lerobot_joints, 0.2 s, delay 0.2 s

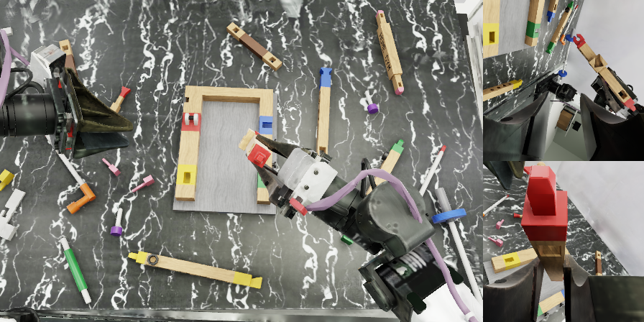R joints 36 61 32 28 -23 -24, 274 -50 267, 54 84 0, 77 -49 41, 20. L joints 1 84 64 -35 56 -50, 310 152 231, 32 -82 -47, 31 -37 87, 30. Camera 61 -27 803, 34 0 -94, 4 -100 2
{"right_j1.pos": 35.5, "right_j2.pos": 60.7, "right_j3.pos": 32.3, "right_j4.pos": 28.3, "right_j5.pos": -22.6, "right_j6.pos": -24.1, "right_grip.pos": 22, "left_j1.pos": 0.7, "left_j2.pos": 84.3, "left_j3.pos": 64.4, "left_j4.pos": -34.8, "left_j5.pos": 55.9, "left_j6.pos": -49.5, "left_grip.pos": 34}

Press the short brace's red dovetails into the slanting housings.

{"right_j1.pos": 25.8, "right_j2.pos": 55.7, "right_j3.pos": 36.3, "right_j4.pos": 9.2, "right_j5.pos": -19.7, "right_j6.pos": -10.6, "right_grip.pos": 8, "left_j1.pos": -0.2, "left_j2.pos": 88.8, "left_j3.pos": 57.2, "left_j4.pos": -17.9, "left_j5.pos": 44.3, "left_j6.pos": -33.4, "left_grip.pos": 34}
